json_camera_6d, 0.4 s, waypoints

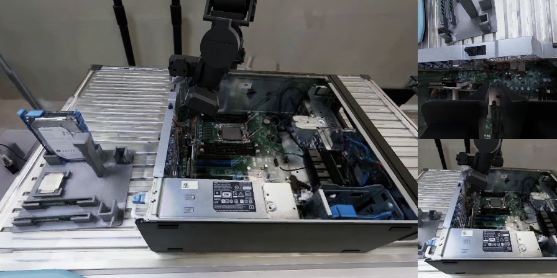R -40 -59 488, -42 74 53, 1 -58 81, 7. Camera 471, 6 -66 -75
{"arm": {"position": [-0.040, -0.059, 0.488], "rotation": [-0.908, -0.347, -0.235, 0.012, -0.582, 0.813], "gripper": 0.007}}

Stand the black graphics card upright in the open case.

{"arm": {"position": [-0.045, -0.051, 0.492], "rotation": [-0.909, -0.337, -0.246, -0.001, -0.587, 0.810], "gripper": 0.000}}
